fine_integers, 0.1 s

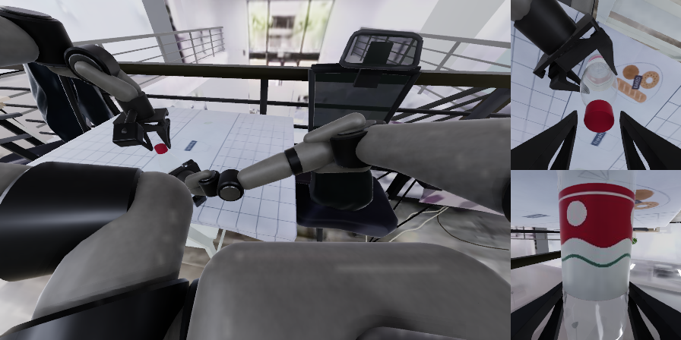R 394 334 114, 60 74 -29, -78 63 0, 61. L 396 334 223, 0 1 -100, -24 97 2, 45. Base. Camera 67 60 470, 69 0 -73, 0 -100 0
39400,33445,11448,-8217,17214,6102,6135,39558,33381,22330,3749,-31162,-233,4461,0,0,0

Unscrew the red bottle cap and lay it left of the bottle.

39337,33311,11252,-8290,17287,6046,2130,39491,33379,22039,3732,-31130,-204,0,-6,-1,-3
